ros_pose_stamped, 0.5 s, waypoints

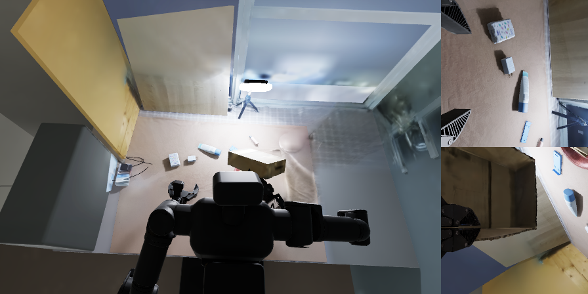R 306 -89 271, 84 54 2, -46 70 54, 4. L 275 234 101, 81 -9 -57, -12 -99 -1, 108. Camera -142 39 1366, 45 2 -89, 6 -100 1
right_pose: {position: {x: 0.3057, y: -0.0895, z: 0.2713}, orientation: {x: 0.002, y: 0.699, z: 0.387, w: 0.601}}
right_gripper: {position: 0.0040}
left_pose: {position: {x: 0.2752, y: 0.2338, z: 0.1015}, orientation: {x: 0.885, y: -0.055, z: 0.462, w: 0.025}}
left_gripper: {position: 0.1080}

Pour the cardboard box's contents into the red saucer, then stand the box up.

right_pose: {position: {x: 0.3189, y: -0.1323, z: 0.2667}, orientation: {x: 0.155, y: 0.684, z: 0.437, w: 0.563}}
right_gripper: {position: 0.0000}
